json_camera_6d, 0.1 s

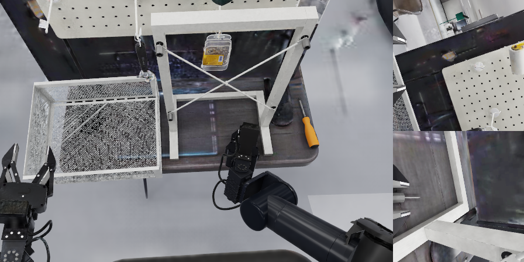R 139 18 983, 19 -53 83, 97 20 -10, 30. L -336 41 688, -5 -91 41, 94 10 33, 54. Camera 925, 0 -41 -91
{"right": {"position": [0.139, 0.018, 0.983], "rotation": [0.117, -0.824, -0.554, 0.975, 0.202, -0.095], "gripper": 0.030}, "left": {"position": [-0.336, 0.041, 0.688], "rotation": [0.343, -0.403, -0.849, 0.938, 0.098, 0.333], "gripper": 0.054}}

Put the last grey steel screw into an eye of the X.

{"right": {"position": [0.138, 0.018, 0.984], "rotation": [0.120, -0.823, -0.556, 0.975, 0.204, -0.092], "gripper": 0.031}, "left": {"position": [-0.336, 0.041, 0.688], "rotation": [0.342, -0.403, -0.849, 0.938, 0.097, 0.332], "gripper": 0.055}}
